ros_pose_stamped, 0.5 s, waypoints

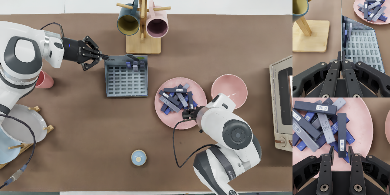R 481 -198 61, 23 6 -97, 11 -99 -4, 32. L 683 158 132, 1 -77 -63, -100 -1 0, 3. Camera 439 -1 854, 12 0 -99, -1 -100 0
right_pose: {position: {x: 0.4807, y: -0.1979, z: 0.0613}, orientation: {x: -0.991, y: -0.053, z: -0.119, w: 0.025}}
right_gripper: {position: 0.0317}
left_pose: {position: {x: 0.6830, y: 0.1575, z: 0.1324}, orientation: {x: 0.643, y: -0.635, z: 0.304, w: 0.301}}
left_gripper: {position: 0.0032}

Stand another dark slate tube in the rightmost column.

right_pose: {position: {x: 0.4645, y: -0.2005, z: 0.0371}, orientation: {x: -0.992, y: -0.051, z: -0.110, w: 0.024}}
right_gripper: {position: 0.0310}
left_pose: {position: {x: 0.6822, y: 0.1603, z: 0.1266}, orientation: {x: 0.644, y: -0.638, z: 0.297, w: 0.301}}
left_gripper: {position: 0.0001}
